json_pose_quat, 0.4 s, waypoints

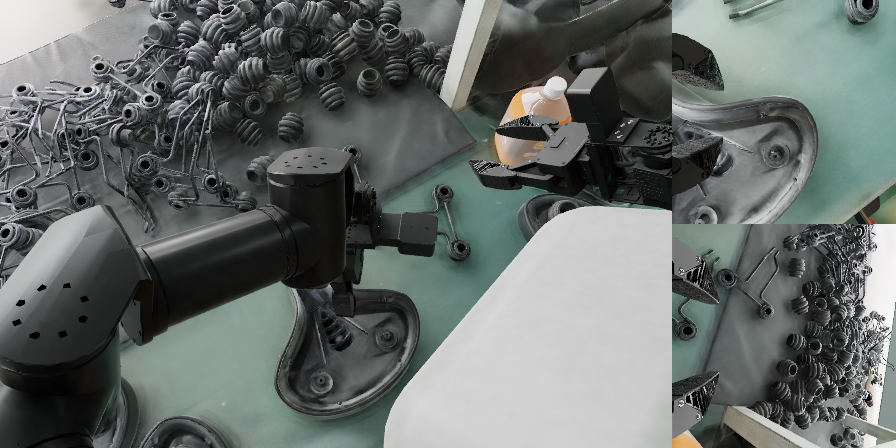R 389 -328 212, 75 20 -63, 31 -95 6, 68. L 331 -60 78, -24 -3 -97, -73 66 16, 47. Camera 145 87 873, 35 -22 -91, -52 -85 0
{"right": {"position": [0.389, -0.328, 0.212], "rotation": [0.041, -0.889, -0.153, -0.429], "gripper": 0.068}, "left": {"position": [0.331, -0.060, 0.078], "rotation": [0.114, 0.411, -0.904, -0.037], "gripper": 0.047}}

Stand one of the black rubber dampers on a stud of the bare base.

{"right": {"position": [0.457, -0.238, 0.178], "rotation": [-0.021, -0.852, -0.381, -0.360], "gripper": 0.066}, "left": {"position": [0.346, -0.032, 0.136], "rotation": [0.116, 0.412, -0.904, -0.027], "gripper": 0.050}}
